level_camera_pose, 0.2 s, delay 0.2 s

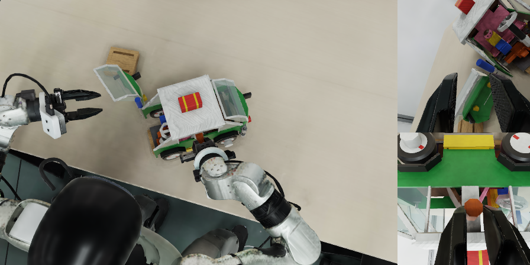R 4 802 234, -19 75 63, -96 1 -29, 16. L -217 759 302, 96 21 19, -4 76 -65, 31. Camera 928, 0 95 30, 100 0 0
R501701308481575563404501471016 L446690326596521519496576435031

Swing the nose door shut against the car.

R501701308481575563404501471000 L443692330595523521487592462031
